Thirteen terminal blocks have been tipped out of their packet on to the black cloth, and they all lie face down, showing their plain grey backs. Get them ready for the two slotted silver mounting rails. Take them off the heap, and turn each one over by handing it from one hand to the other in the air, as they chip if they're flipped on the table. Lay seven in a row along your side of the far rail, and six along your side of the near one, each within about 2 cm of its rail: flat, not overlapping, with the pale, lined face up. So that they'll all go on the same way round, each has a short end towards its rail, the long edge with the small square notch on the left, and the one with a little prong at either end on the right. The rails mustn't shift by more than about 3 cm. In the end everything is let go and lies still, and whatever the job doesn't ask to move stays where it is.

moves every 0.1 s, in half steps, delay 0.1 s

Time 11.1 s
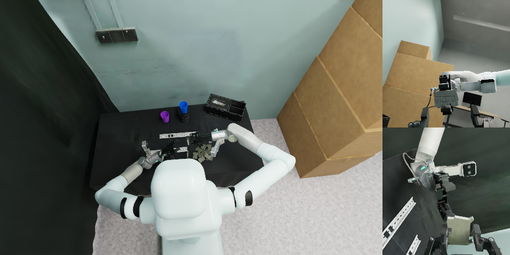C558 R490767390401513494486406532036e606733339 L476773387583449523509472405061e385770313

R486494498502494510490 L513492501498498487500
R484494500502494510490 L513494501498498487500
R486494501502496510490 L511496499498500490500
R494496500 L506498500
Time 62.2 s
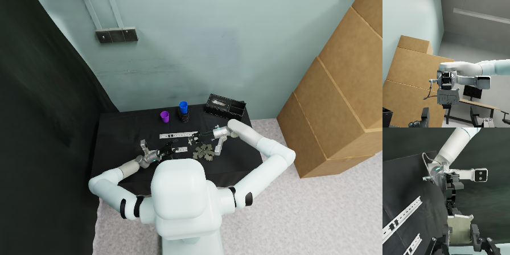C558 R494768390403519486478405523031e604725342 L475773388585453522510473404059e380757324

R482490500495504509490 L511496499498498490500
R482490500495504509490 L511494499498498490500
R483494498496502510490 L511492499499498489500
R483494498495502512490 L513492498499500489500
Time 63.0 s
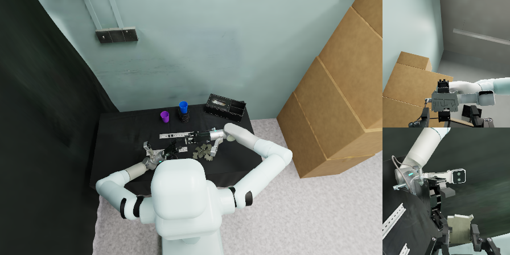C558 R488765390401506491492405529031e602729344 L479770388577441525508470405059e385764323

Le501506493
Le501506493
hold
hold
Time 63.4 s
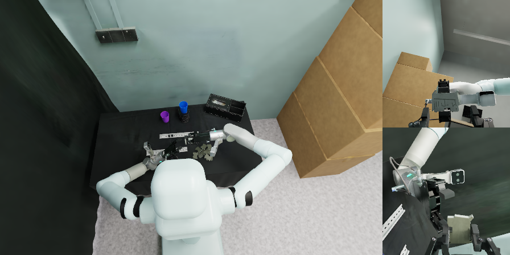C558 R488765390401505490493405530031e602729344 L479770388577441525508470405059e386765323

hold
hold
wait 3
L506496505
L512494511503500503500
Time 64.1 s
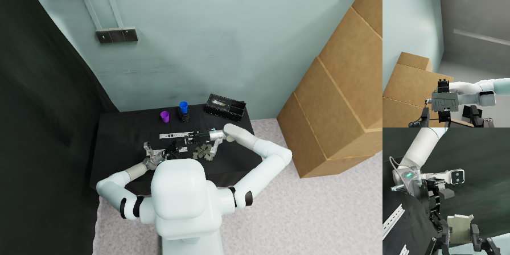C558 R487765390401505491493405530031e602729344 L479770388577441525508470405059e386765323

L523484513
L529480518504500504500
L529480512
L523482507
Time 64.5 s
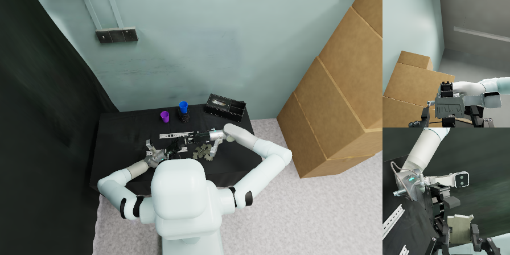C558 R487765390401505491493405530031e602729344 L483768391578443524509472404059e387764325

L517488502
L513490501
L510492501e503506497
L506494500e502508494
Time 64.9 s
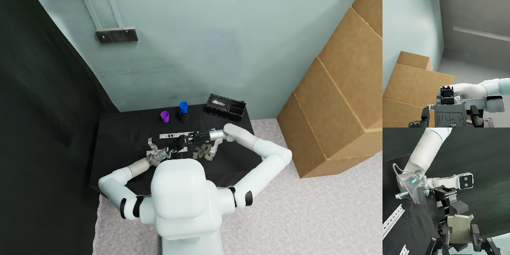C558 R487765390401505491493405530031e602729344 L486765392579443524509473404059e388764327

L501498501500500500478
L500500500500500500478
L500500500500500500484
L500500500500500500491
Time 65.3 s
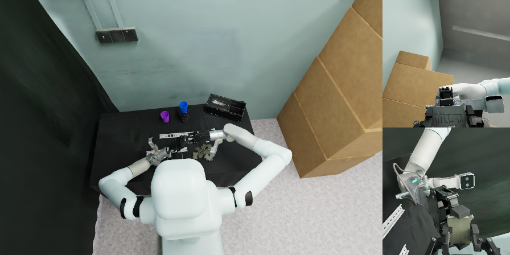C558 R487765390401505491493405530031e602729344 L487765392579443523509473404047e388765326

L500500500500500500491
L500500500500500500491
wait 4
R499500499500500500517
R499500499500500500517
R501500499500500500513
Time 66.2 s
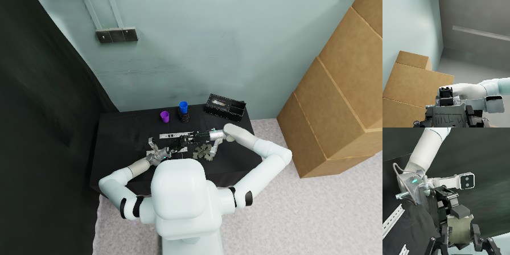C558 R487765390401505491493405530038e602729344 L487765392579443523509473404047e388765326

R500500500
hold
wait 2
R514506502502500489500 L488508505499502510490
R529514504504500477500 L475516507500502521490
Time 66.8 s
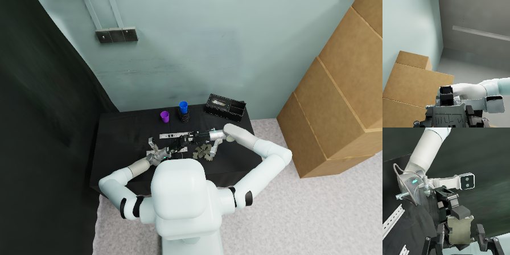C558 R488766390401506490491405529046e603729344 L487765392579444523509473404047e387764326

R534528506508500470500 L467534522503504532490
R531544504508500464500 L471548533504506538490
R521546503508500467500 L476558543504504535490
R513540503507500471500 L483560544505504531490
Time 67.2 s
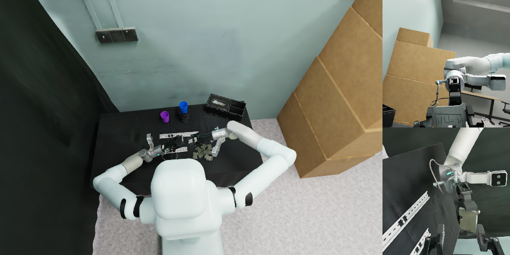C558 R494774390405529491470408525046e604724342 L481773396590462520511476404047e384758328

R509536502506500476500 L490556539503504527490
R506538500507498474500 L493554542502504528490
R506544500507498471500 L495560541502504528490
R504536498506498476500 L497552537502504525490e524502524
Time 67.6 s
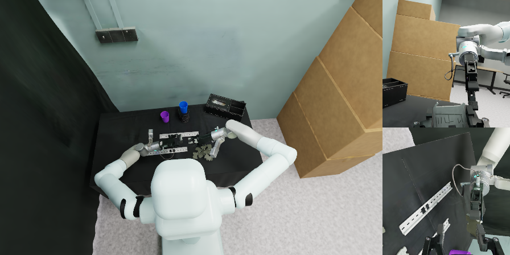C558 R496783391412548493452415521046e604721342 L479785404597481517513479403047e386756333

R504540498505500473500 L498554536502504528490
R504552501506500466500 L497554543503504532490
R500534497504498477500 L499538531503504524490
R500536497504498477500e485500516 L500534530503504527490
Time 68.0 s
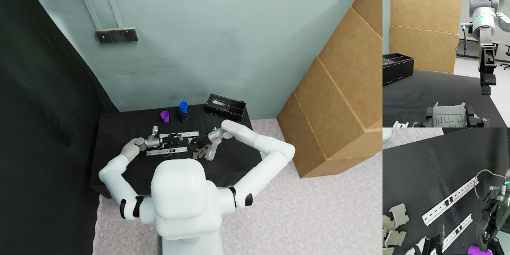C558 R497791391423564495436425518046e602719344 L479796410599499514513483402047e391755337

R504554501506500466500e479498524 L500550530502506534490
R500556497508498461500 L501548535504506538490
R498552496508496461500 L502546534502506540490
R500548497508498461500 L502540528504506541490
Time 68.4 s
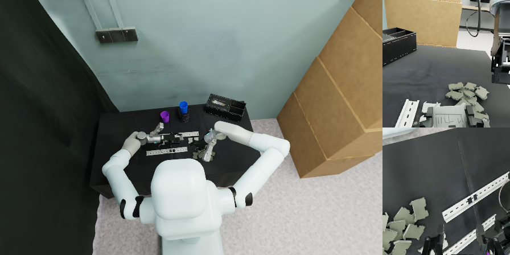C558 R499802392442582499419443515046e596717350 L479806416597524510513487402047e395751344

R497544497508498461500 L503536527505506539490
R497540497508496461500 L503532521504506538490
R499536499508496461500 L504530520504506538490
R500532500508498461500 L504526517502508540490
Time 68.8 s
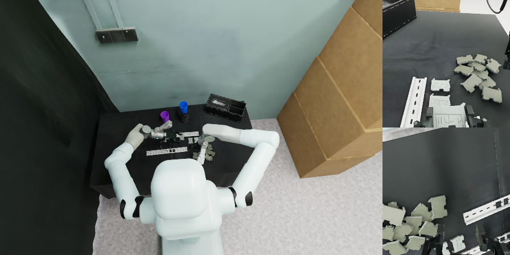C558 R499811392467594503406467512046e585714358 L479815421586550507512493401047e400745350

R500528500506498466500 L505520512502508537490
R497518500504498477500e457504521 L504510511504504522490
R499514501504500480500 L502510507503504521490
R497516500504500477500 L502516504502504525490
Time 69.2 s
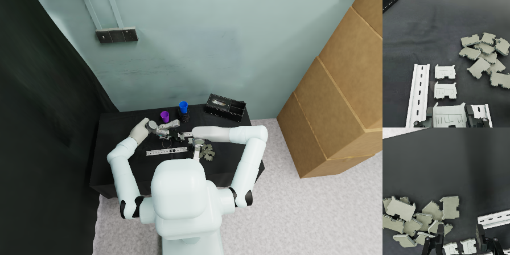C558 R500816392489599507401488510046e574713364 L479819423574567505510496401047e404740354

R496516499506498476500 L506510508503506524490
R499512499502498486500 L504504504501504514490
R500512497501500487500 L502506504501502514490
R504514501502502483500 L499512504503502518490
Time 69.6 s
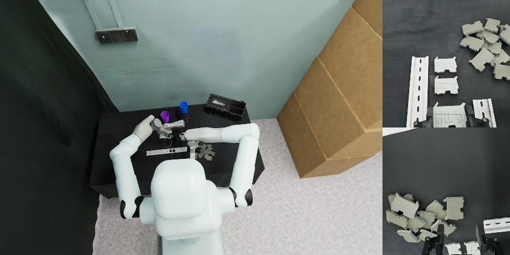C558 R499818392500599510400499509046e566713367 L480821424565576504508498400047e408737356

R499514499503500484500 L503510503503504518490
R499510499502498491500e466490505 L503504500501504508490
R500504497e482488503 Le503506500
R502498504
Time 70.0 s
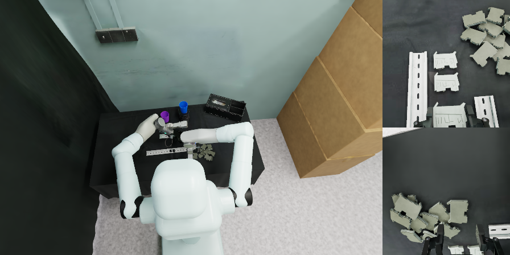C558 R500821392510599512401509510046e559713368 L480823424557582503506500400047e411735358

hold
hold
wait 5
R501522501 L507512501
R504542504 L514524502
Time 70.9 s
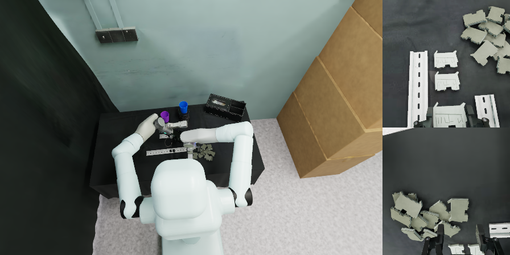C558 R500820392510599512401509510046e559712368 L480823424557582503506500400047e410736357

R507552504 L520536499
R506548502 L518542500
R504538501 L511538499
R504530498 L507530498
